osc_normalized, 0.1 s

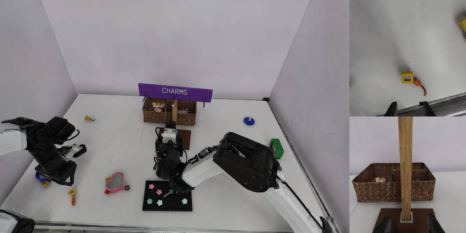R 382 -5 118, 99 -12 0, -12 -99 0, 40. L 181 343 85, 2 -3 -100, -36 -93 2, 28. Camera -163 -11 691, 75 0 -67, 2 -100 2

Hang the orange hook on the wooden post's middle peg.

[0.000, 0.000, 0.000, 0.000, 0.000, 0.000, 0.14, 0.001, 0.001, 0.002, 0.000, 0.000, 0.000, 0.42]
